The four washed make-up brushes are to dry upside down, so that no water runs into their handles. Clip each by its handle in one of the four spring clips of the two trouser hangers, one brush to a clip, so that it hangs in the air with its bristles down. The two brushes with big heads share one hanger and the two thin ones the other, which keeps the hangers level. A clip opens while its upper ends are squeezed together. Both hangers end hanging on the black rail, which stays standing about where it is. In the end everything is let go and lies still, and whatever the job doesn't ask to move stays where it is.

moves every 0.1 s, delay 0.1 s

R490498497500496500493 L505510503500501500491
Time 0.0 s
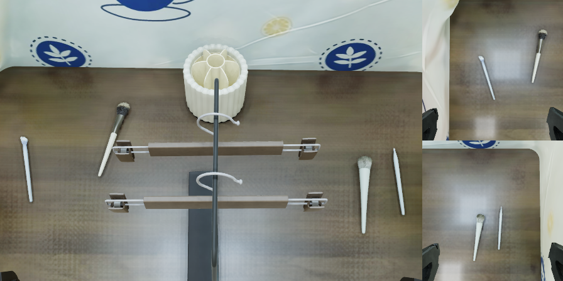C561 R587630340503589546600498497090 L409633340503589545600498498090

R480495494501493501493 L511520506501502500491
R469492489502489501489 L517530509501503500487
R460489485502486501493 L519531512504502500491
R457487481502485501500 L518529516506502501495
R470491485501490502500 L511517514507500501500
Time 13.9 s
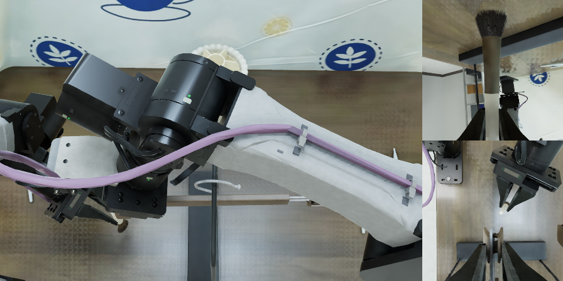C561 R468638302462593503502498600013 L461675306573562471544489589011

R498498500 L505487483485493493491
R499498500 L505487485487495494491
R499498501 L504487488489496495491
L503488489490497496491
L502489489490497497491
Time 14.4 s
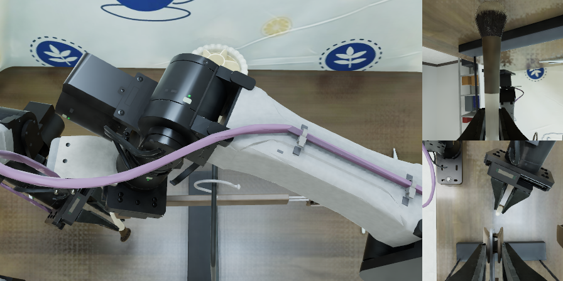C561 R468638303462592503502498600013 L461674304576558471541492591011

L502489489491497497491
L502489489491497497491
L501490490492498497491
L501493491493498498491
R502500499 L500496494495499499491
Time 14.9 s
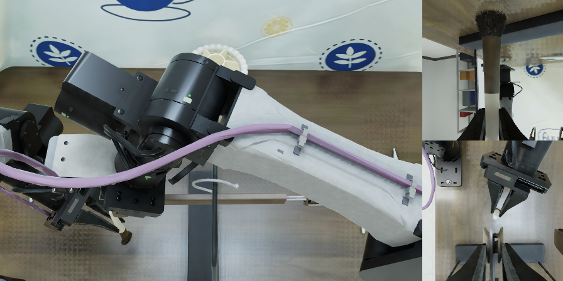C561 R467637303461592504502497600013 L462672303578554469539496592011

R502500499 L500498496
R502501499
R503501499
R503501499
R503501499
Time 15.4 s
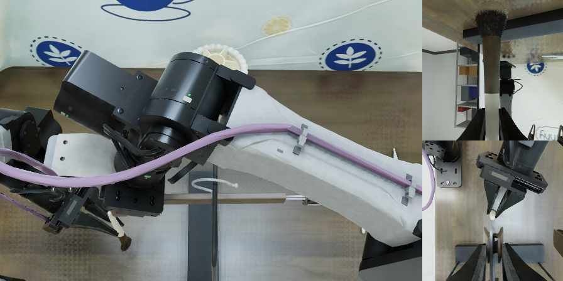C561 R467637303461592504502497600013 L462671301578553468538499592011

R502501499
hold
hold
hold
L505500501
L510498502
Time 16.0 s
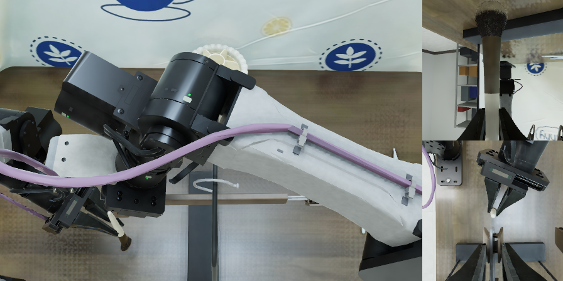C561 R467637303461592503502497600013 L462671301578553468538499592011

L514492503
L515486503
L511481506
L508478507
L505481505
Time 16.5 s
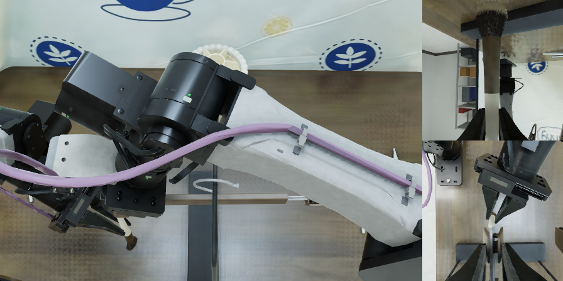C561 R467637303461592503502497600013 L465667302578554469538498592011

L504484501
L503490499
L503493500
L503495500
L503495501
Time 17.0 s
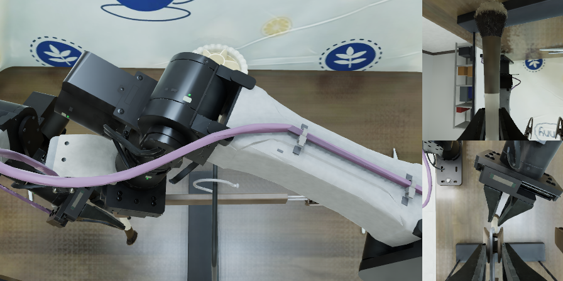C561 R467637303461592503502497600013 L466664302578554469538499593011

L503495501
L503495501
L502496501
L501498501
hold
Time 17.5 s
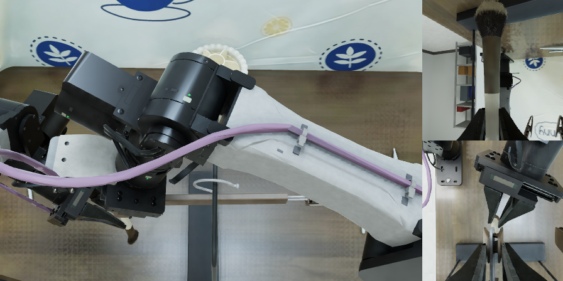C561 R467637303462592503502497600013 L466663302578554469538498592011

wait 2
R500499500500500500509 L500499500
L500499500
R500499500500500500514 L500498500
R500499500500500500507 L500498500
R500499500500500500526
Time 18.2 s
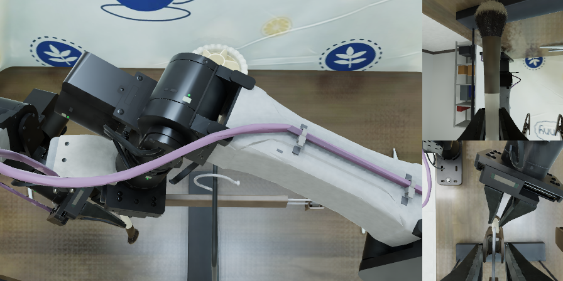C561 R467637303462592503502497600023 L466663302578554469538498592011

R500499500500500500521
R500499500500500500514
hold
hold
hold
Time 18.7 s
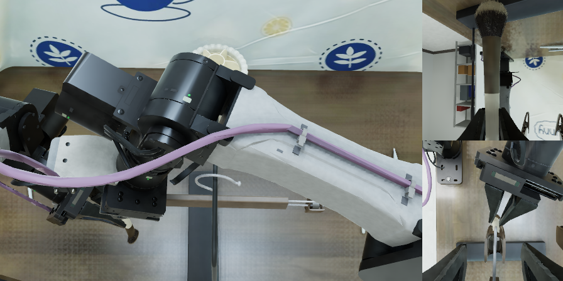C561 R468637303462592503502498600044 L466662302578554469538499592011

R503490500500500503500 L506505501500500496491
R507481501500500505500 L512510501500500492491
R510473508500500508500 L517515502501500487491
R512464515500500512500 L520519503500499484491
R510466523500499512500 L521519505501499484491
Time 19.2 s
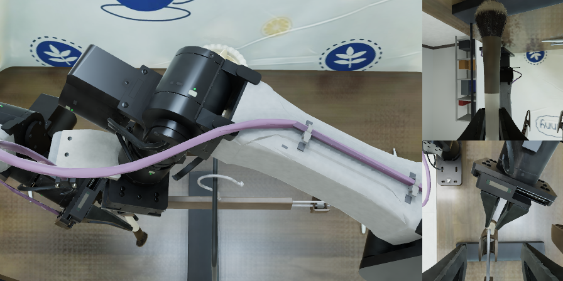C561 R469634305459591503504498600044 L470665301583546467538496592011

R506472526500498512500 L521517507502499484491
R501483523500497508500 L518513507503499486491
R499493519500497505500 L515510507503499488491
R497499514500496502500 L510507506503499492521
R497506512499497500500 L506504505502499494521
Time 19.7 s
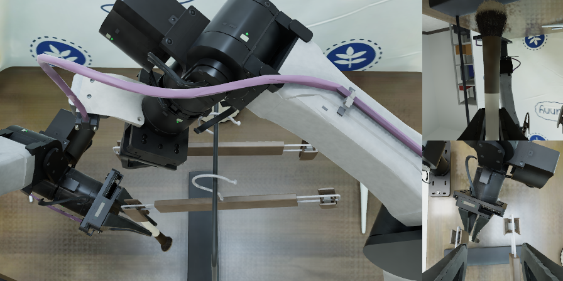C561 R471626316449586505505497600044 L476669301588533468537490592013

R498510509498497498500 L499505506502499497517
R499511509498498498500 L492509506
R499510506 L482514509505501504500
R499509503 L473516513510502508500
R499509501499498499500 L469518513516506514500
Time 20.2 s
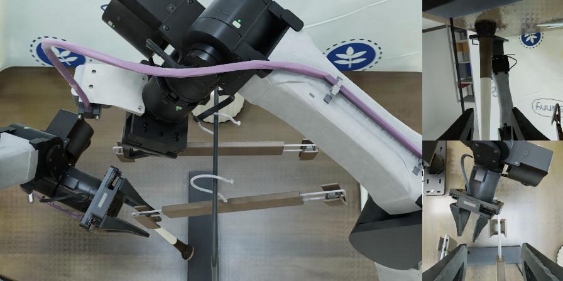C561 R471628320451587504504498600044 L473671306589534470535488593030

R498510500 L467522508518509518500
R498507500 L467524505519510521500
R498506500 L466525505518510523500
R498503500 L464525507519510523500
L463523511520510524500
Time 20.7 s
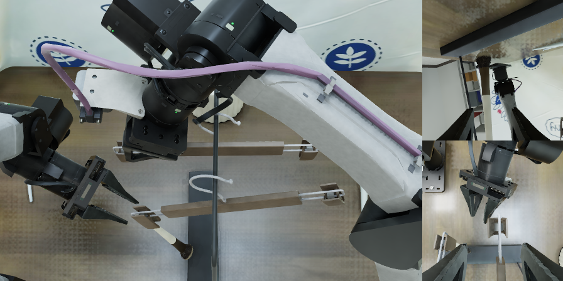C561 R471631320452588503504499600044 L463676310578557474546476586030

L461522513521510524500
L460522515521510524500
L458522516521510524500
R500498500 L457521518521510524500
R501497500 L456521521522511524500
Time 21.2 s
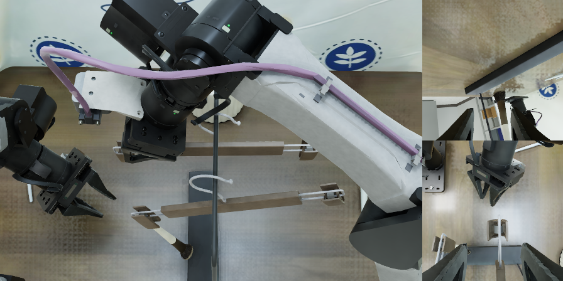C561 R471632320452588502503499600044 L451681315560578483559470575030

R501497500 L456520524523511524500
R501497500 L455519526523511525500
R501496499 L454518526523511525500
R501497499 L452517525523510526500
R501496499 L452518524522510526500
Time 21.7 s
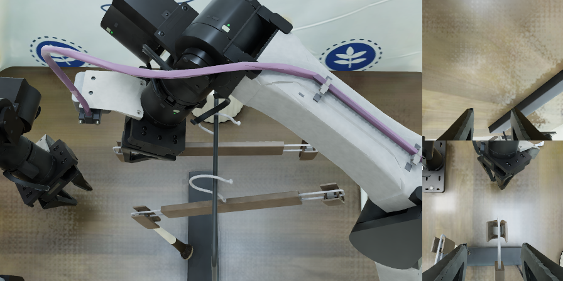C561 R471632320452588502503499600044 L439686323539592500573469560030

R501497499 L452518524521510526500
R501498500 L452517526521510526500
R501498500 L453515527522510526500
L454513528523510526500
L455512529524511526500
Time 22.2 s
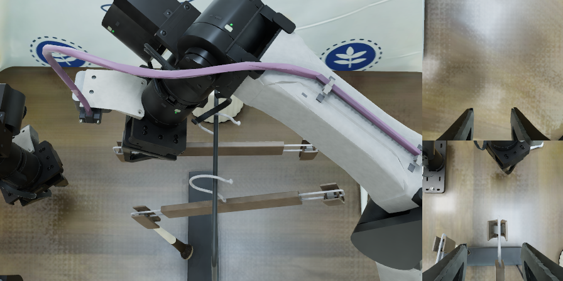C561 R471631320451587502503499600044 L426691328518597517585476546030

L455511530524510526500
L457509530523510526500
L460506529522509525500
L465502528520507522500
L470502526517505519500
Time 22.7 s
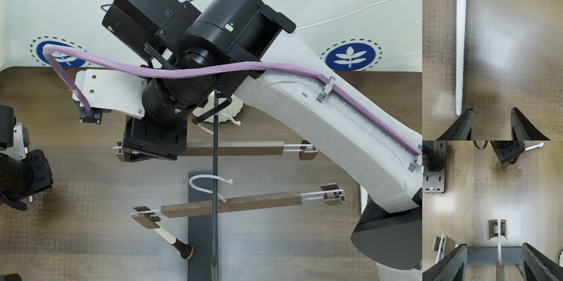C561 R471631320451587503503499600044 L415697333501593536594486532030

L474501524515504516500
L478502521512502514500
L480503517510501512500
L481504515509501511500
L481504514508501511500
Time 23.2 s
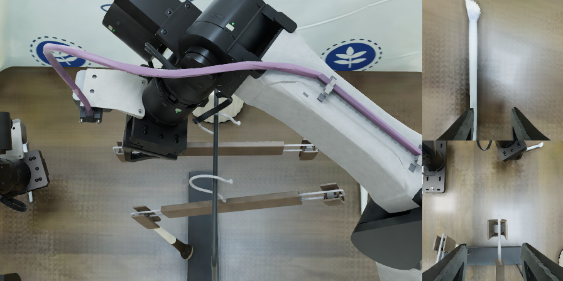C561 R471631320451587503503499600044 L411699338495589546596491527030

L481504513508500510500
L483503512507500509500
L485501509506499508500
L487499508505499508500
L488499506504499507500
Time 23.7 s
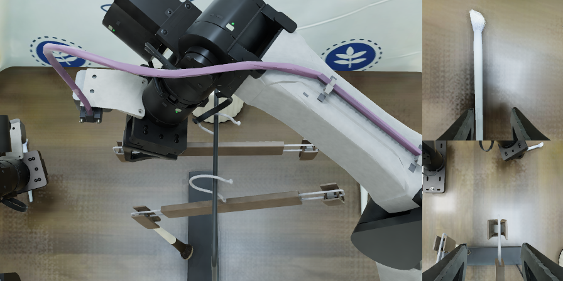C561 R471631320451587503503499600044 L409700340493587549596493526030

L488500505504499507500
L489500505503499507500
L490499504503499506500
L493498505503499504500
L495497504503500502500
